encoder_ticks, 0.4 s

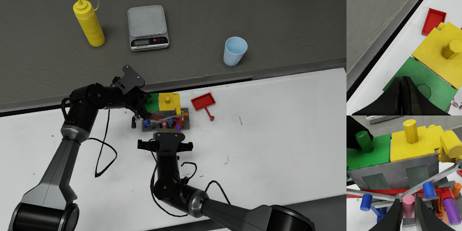R joints 56 114 -70 91 -51 -45, 397 -3 127, 90 -3 -44, -13 -97 -21, 11. L joints -19 122 -112 -33 56 53, 491 39 169, 33 -55 -77, -85 -52 1, 0. Camera 161 1 794, 38 -5 -92, -14 -99 0
2687,3347,1255,3088,1473,1537,11,1830,3441,770,1673,2680,2649,0

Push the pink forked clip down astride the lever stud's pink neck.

2688,3333,1247,3053,1455,1538,0,1834,3437,799,1677,2681,2653,0
